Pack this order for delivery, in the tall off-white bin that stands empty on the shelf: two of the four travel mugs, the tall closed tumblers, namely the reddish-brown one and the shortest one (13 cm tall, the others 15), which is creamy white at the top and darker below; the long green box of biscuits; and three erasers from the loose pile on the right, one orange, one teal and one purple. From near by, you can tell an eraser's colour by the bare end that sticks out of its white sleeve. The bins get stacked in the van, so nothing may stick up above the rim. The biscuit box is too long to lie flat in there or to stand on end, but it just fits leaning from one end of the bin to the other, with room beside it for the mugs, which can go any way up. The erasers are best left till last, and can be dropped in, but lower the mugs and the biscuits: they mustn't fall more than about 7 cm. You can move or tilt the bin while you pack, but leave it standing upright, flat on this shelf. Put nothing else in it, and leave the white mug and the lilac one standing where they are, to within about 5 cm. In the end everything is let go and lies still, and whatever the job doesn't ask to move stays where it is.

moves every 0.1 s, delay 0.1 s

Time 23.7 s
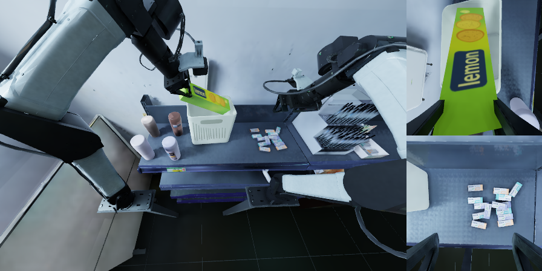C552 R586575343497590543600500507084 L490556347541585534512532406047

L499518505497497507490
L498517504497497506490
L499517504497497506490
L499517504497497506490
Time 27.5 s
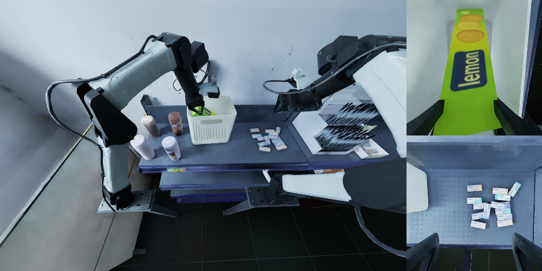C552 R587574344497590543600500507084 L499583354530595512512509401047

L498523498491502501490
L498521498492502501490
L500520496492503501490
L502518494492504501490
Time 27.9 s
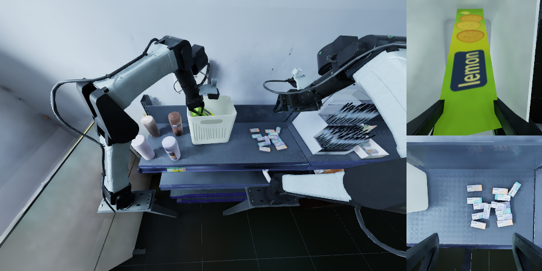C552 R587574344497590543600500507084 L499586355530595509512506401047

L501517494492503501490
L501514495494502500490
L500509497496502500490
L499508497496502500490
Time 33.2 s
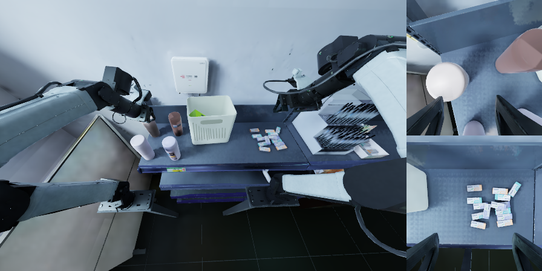C552 R587574344497590543600500507084 L436594349509584553598502480056

L485500496503490499500
L486499497503491499500
L487499497502492500500
L487499498502492500500
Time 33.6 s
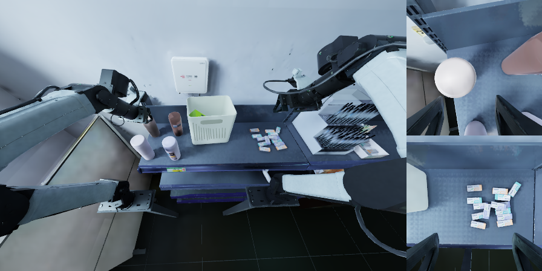C552 R587574344497590543600500507084 L432595349507584554599501486056

L488499498502493500500
L490499498502494500500
L493497498503495500500
L495496498503496500500
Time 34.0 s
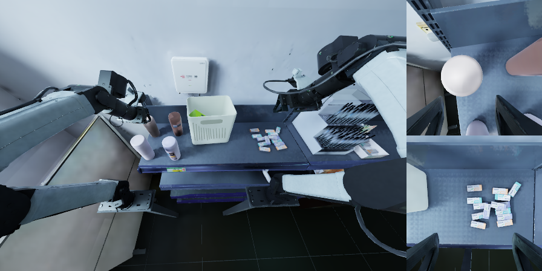C552 R587574344497590543600500507084 L431596349505584554599501489056

L495496497503496500500
L495496498502496500500
L495496498502496500500
L496497499502497500500
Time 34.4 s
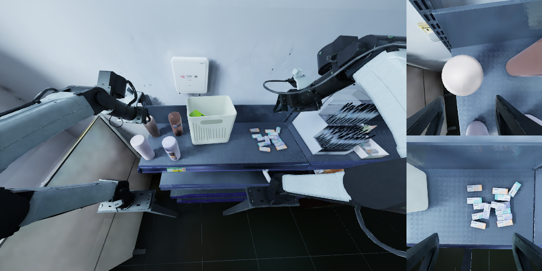C552 R587574344497590543600500507084 L430595348505583555600501490056

L497498499
hold
hold
hold
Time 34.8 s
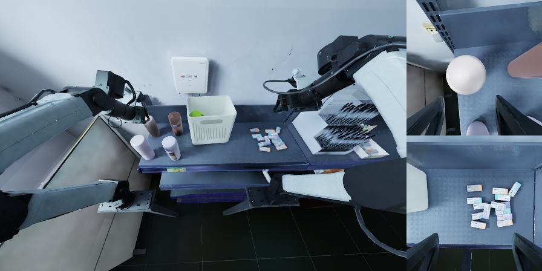C552 R587574344497590543600500507084 L429594348504582557600501492056

hold
L498510506500500500532
L496520512500499500532
L497520509498500500515
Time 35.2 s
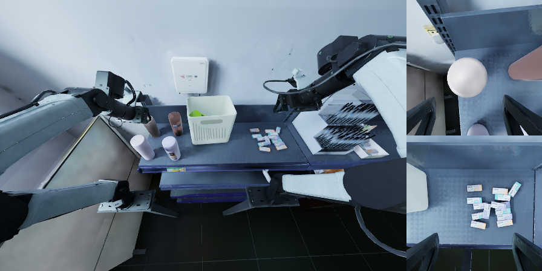C552 R587574344497590543600500507084 L429595350503580560600501494087

L500525508496501501500
L501523510497501501500
L501524511497501500500
L501521507496501500500
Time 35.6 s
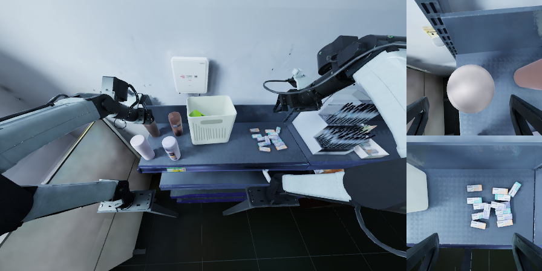C552 R587574344497590543600500507084 L428601354502581559600501494087

L501518505496501500500
L502516505497501500500
L502516506497501500500
L502516505497502501500
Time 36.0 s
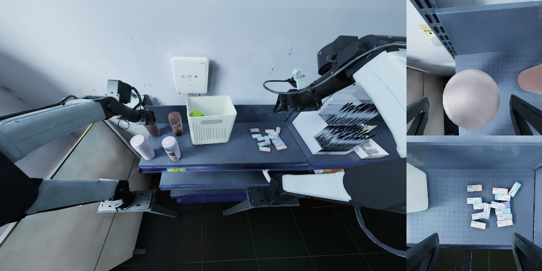C552 R587574344497590543600500507084 L428604356502581559600501495087

L502515505497502501500
L502515504497502500500
L502515504497501500500
L502513502497501500500
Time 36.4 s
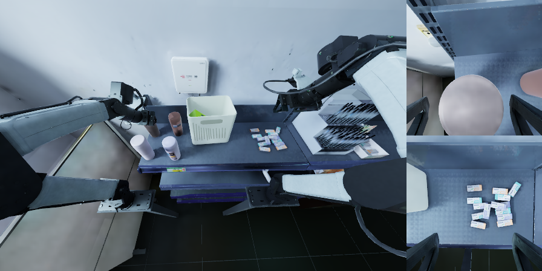C552 R587574344497590543600500507084 L428607357502581559600501495087

L502510501497501500500
L502508500497502501500
L502508500497502501500
L502508500
L502508500
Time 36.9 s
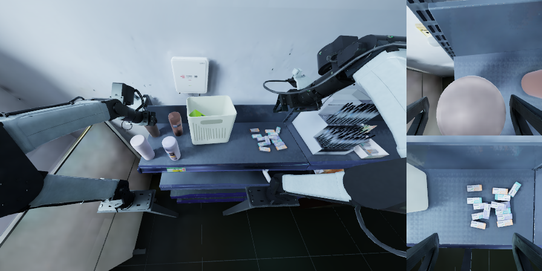C552 R587574344497590543600500507084 L428608358502582558600501495087

L502505500
L502502500
hold
hold
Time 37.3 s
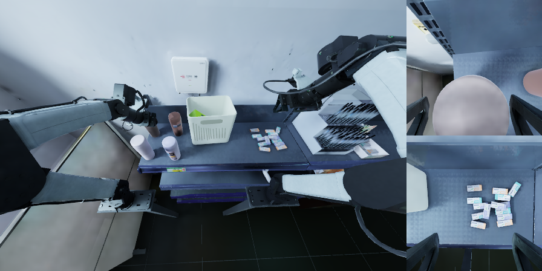C552 R587574344497590543600500507084 L428609358502583556600501494087

hold
hold
L500499501500500499460
L500499501501500499460
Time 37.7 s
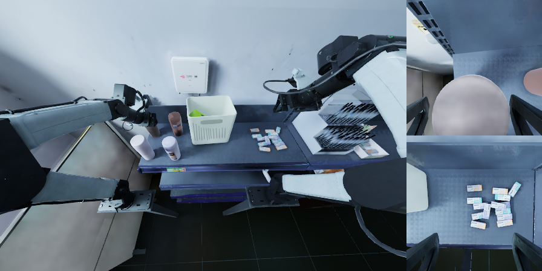C552 R587574344497590543600500507084 L428610357502583556600502494067

L501499501501500499478
L501499501501500500483
L500499501501500500483
L500499501501500500483
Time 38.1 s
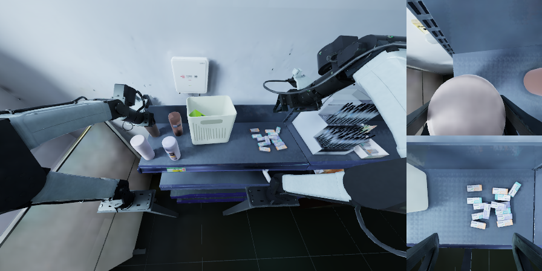C552 R587574344497590543600500507084 L428610357502583556600502494063

L500478504503500499490
L501457507506500499490
L508436509508500499490
L515420511510500499490
L521418508508500498490
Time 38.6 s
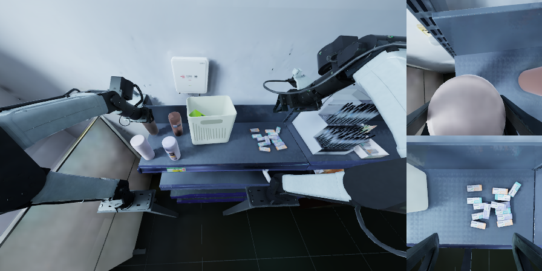C552 R587574344497590543600500507084 L430598358503583555600502492063

L526422507506499496490
L530427505505498495490
L534435504505497495490
L540442501507497495490
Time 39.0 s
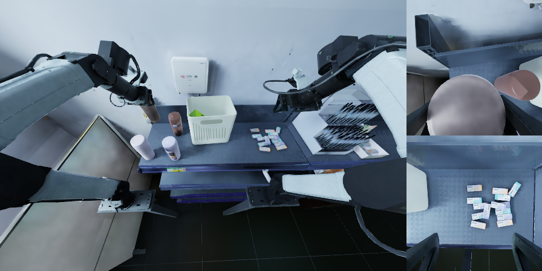C552 R587574344497590543600500507084 L440575359507582557599499489063

L544444499509496494490
L547447497511495494490
L548450498512494494490
L549454499512494494490
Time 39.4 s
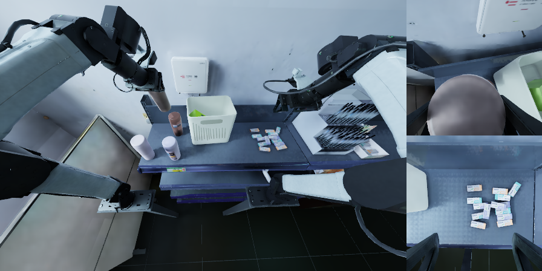C552 R587574344497590543600500507084 L458558358513575565599496485063

L548457500511493494490
L543468503509494493490
L538476506508495492490
L536482507506496492490
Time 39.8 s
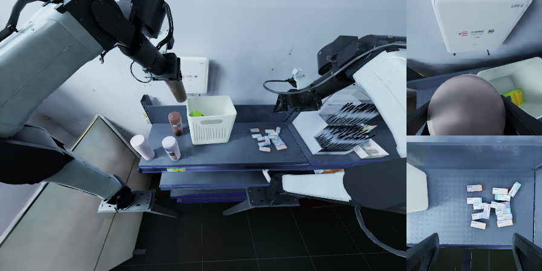C552 R587574344497590543600500507084 L475549358517568571598492484063

L525485506505497493490
L527490505504499492490
L531493505502501491490
L541496505501504490490
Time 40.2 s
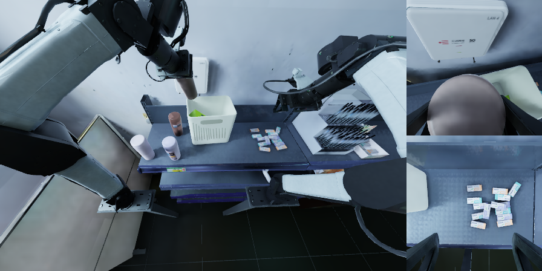C552 R587574344497590543600500507084 L485548360522565573598487483063

L534498504500504491490
L536500503500505490490
L536497504500505490490
L537498503500506490490
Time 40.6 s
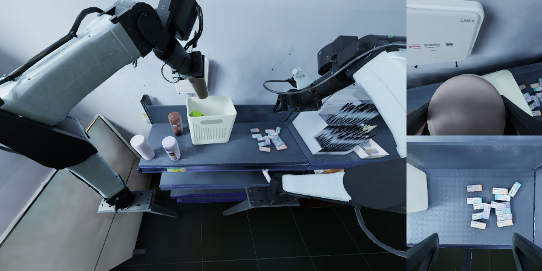C552 R587574344497590543600500507084 L496550363530563572595480478063

L533500502499505491490
L527499501499505492490
L523497501500504493490
L520495501500503493490
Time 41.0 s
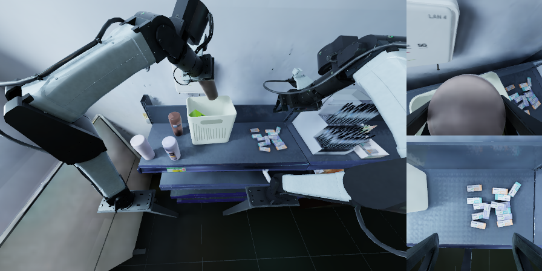C552 R587574344497590543600500507084 L504553365537562569593475473063

L518494500500503494490
L516494500500503494490
L516493500501502494490
L515494500500502494490
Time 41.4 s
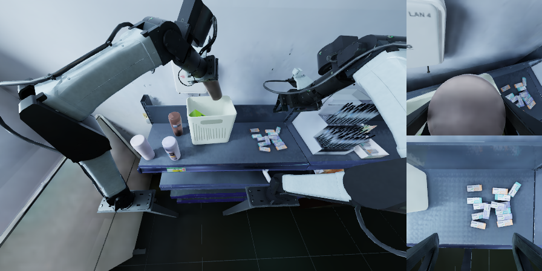C552 R587574344497590543600500507084 L508553366540561568592472471063

L515495500500502495490
L513494500500502495490
L510492499501501496490
L508491497501501496490
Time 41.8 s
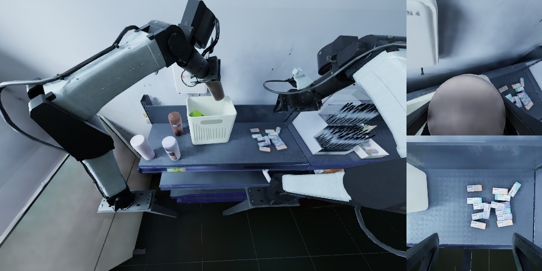C552 R587574344497590543600500507084 L510555367541561568591471470062

L507490497501501496490
L507491498501501496490
L506491498501501496490
L505493498500500497490
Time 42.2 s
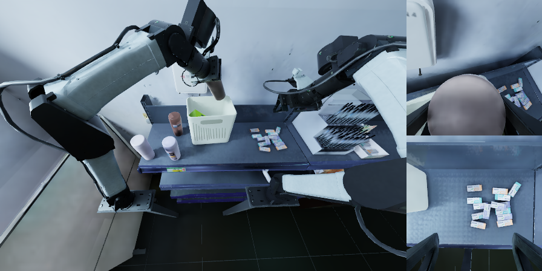C552 R587574344497590543600500507084 L511553367543560568590470470062

L503496498
L501498499
L500502500
L499503500
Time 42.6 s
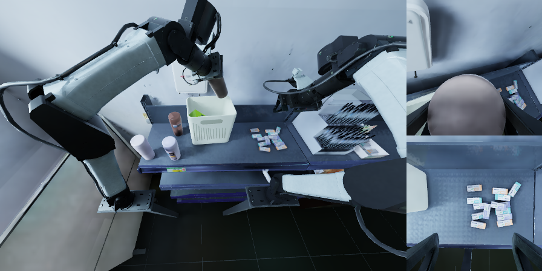C552 R587574344497590543600500507084 L512552367544558568590468470062

L500502500
hold
hold
hold
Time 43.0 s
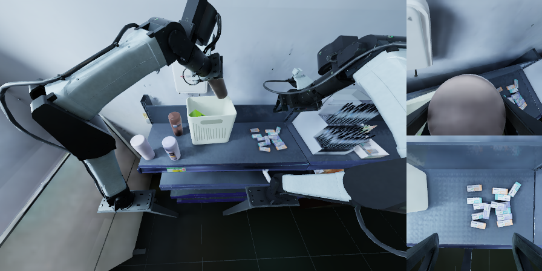C552 R587574344497590543600500507084 L512552367544559568590468470062

hold
L501515501499500504490
L502530502497500508490
L502538502496500510490
L503549503495500512490
L503553504495500513490
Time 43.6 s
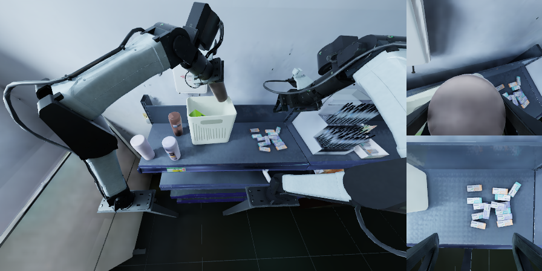C552 R587574344497590543600500507084 L513559366541564565591471471062

L504553505496500514490
L504552505497500514490
L504551505497500514490
L502551505497499515490
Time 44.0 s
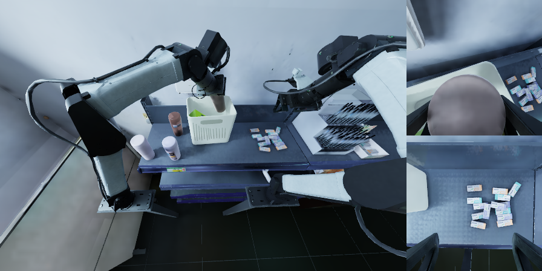C552 R587574344497590543600500507084 L516573367535571561593479471062

L502551506497499515490
L501551506498500515490
L501546505498500514490
L500540505498500513490
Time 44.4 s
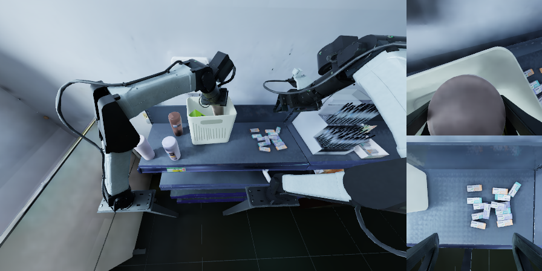C552 R587574344497590543600500507084 L519587368527577557595488472062

L498527504500500510490
L498520505501500509490
L498513505502500507490
L499514505501500507490
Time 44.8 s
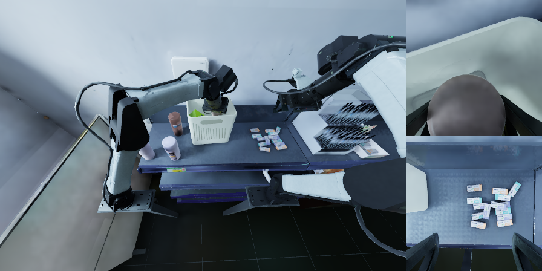C552 R587574344497590543600500507084 L520596369521581555596494472062

L499515504501500507490
L500512504501500506490
L500509504501500505490
L500507505502500504490
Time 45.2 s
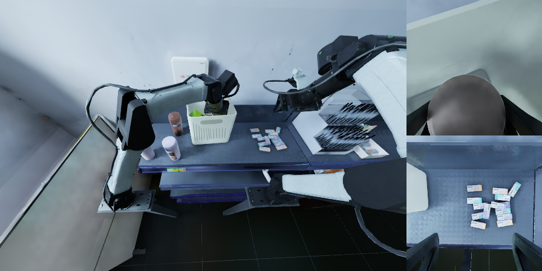C552 R587574344497590543600500507084 L521600369518583553596497472062

L500507504502500504490
L500508504501500503490
L500506504502500503490
L499504503502500503490
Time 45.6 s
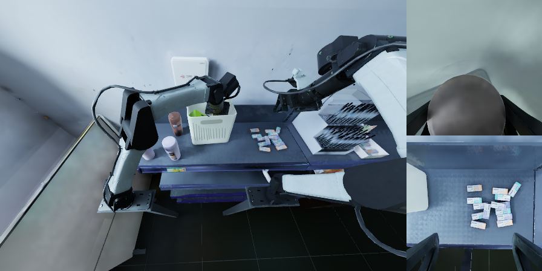C552 R587574344497590543600500507084 L522602369517583553596498472062

L498502503502500502490
L498501503502500502490
L498501503502500502490
L498501503502500502490
L498501503
L498502502
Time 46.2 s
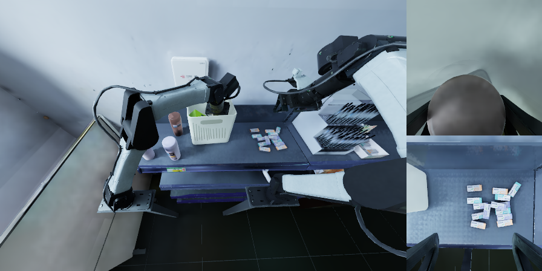C552 R587574344497590543600500507084 L521602370517583554596499472062

L499502501
L499503500
L499502500
hold
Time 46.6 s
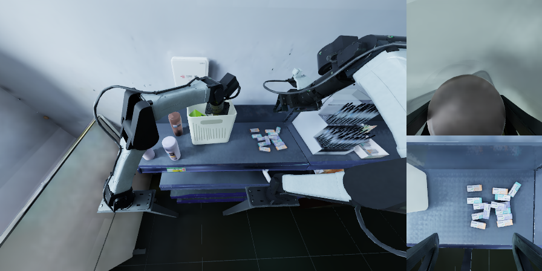C552 R587574344497590543600500507084 L521602370516582555596500472062

L500502499
L500502499
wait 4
L499501500500500500514
L499501500500500500509
L499501500499500500505
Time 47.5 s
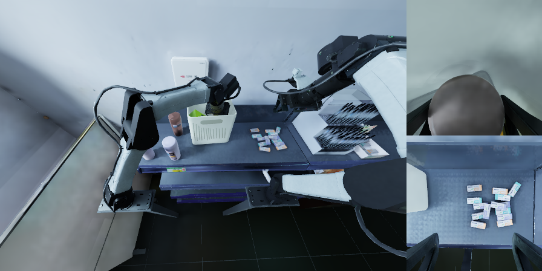C552 R587574344497590543600500507084 L521602370516582555596500472073

L499502499
hold
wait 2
L497485497501500499500
L494470494502500497500
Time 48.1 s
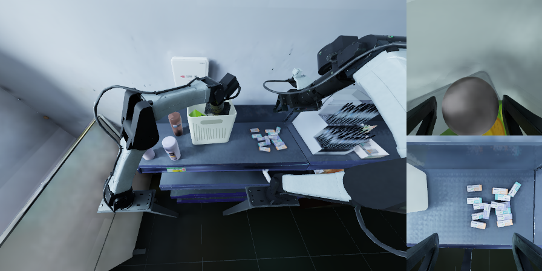C552 R587574344497590543600500507084 L521603370515583554596501472071

L489453497504499490500
L484436500507498483500
L481415499509498478500
L484428499507498482500
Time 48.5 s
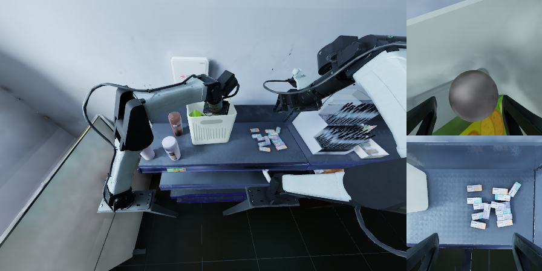C552 R587574344497590543600500507084 L519593368522580556596494471071

L484428498507498482500
L476442492503501487500
L463445488501503489500
L454457486498505495500
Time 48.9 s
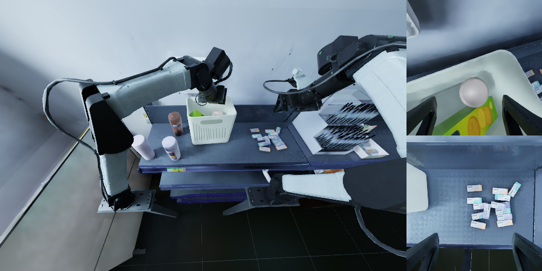C552 R587574344497590543600500507084 L512578367530575559595484472071

L453471485496508500500
L458486484495511504500
L461495484495512505500
L460495483496513505500
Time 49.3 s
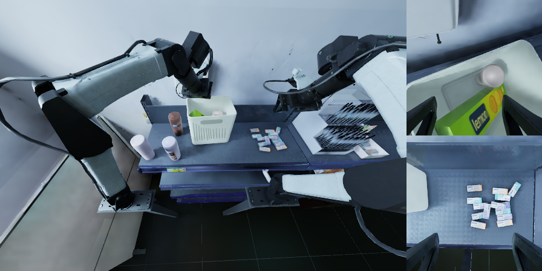C552 R587574344497590543600500507084 L497575364528581551594487468071

L461491483497513504500
L460489483499513504500
L460490483501513503500
L462493483501513503500
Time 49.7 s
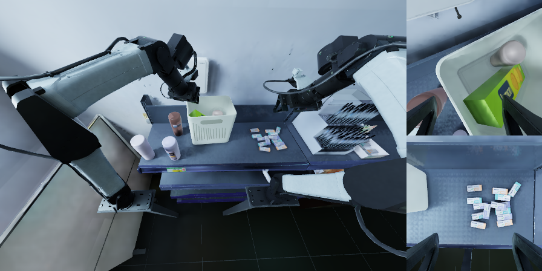C552 R587574344497590543600500507084 L483578360526586543591492460071

L463498484501512503500
L465502485502511504500
L467505487502509503500
L475501490503508502500
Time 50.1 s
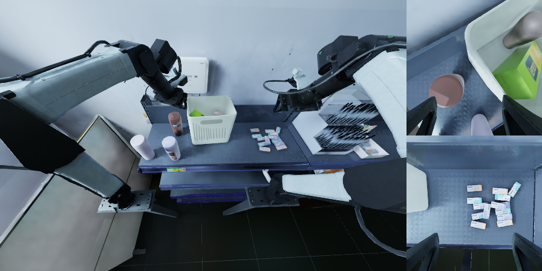C552 R587574344497590543600500507084 L471583356523590538588497453071

L482500494503506501500
L488500496503505500500
L490501497502504499500
L491499497502503499500
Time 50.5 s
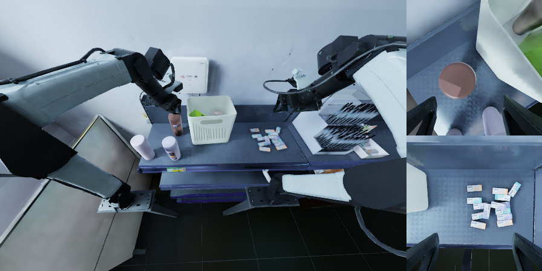C552 R587574344497590543600500507084 L466587355521591536586500449071

L493496498503502498500
L494494498504502498500
L493494498503501498500
L493494498503501498500
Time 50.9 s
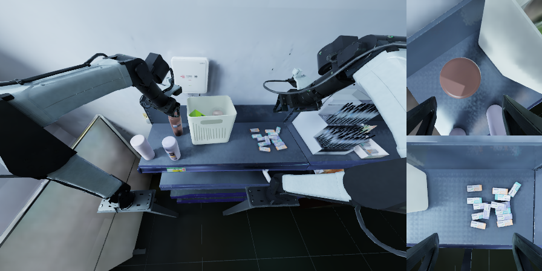C552 R587574344497590543600500507084 L464590354520592534585501448071

L493494499503501498500
L495492498504501498500
L496489499504501497500
L497487499504500497500
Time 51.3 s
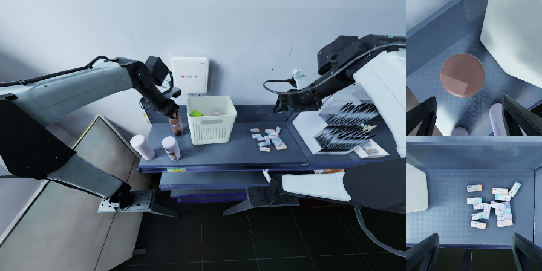C552 R587574344497590543600500507084 L463592354519592533585502447071

L498487499504500497500
L498487499504500497500
L498486499504500497500
L498489499504500497500
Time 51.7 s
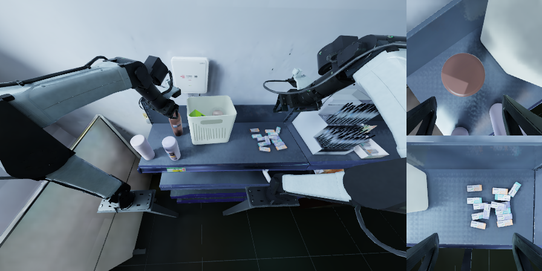C552 R587574344497590543600500507084 L463590354519592535585502447071

L500494500
hold
hold
hold
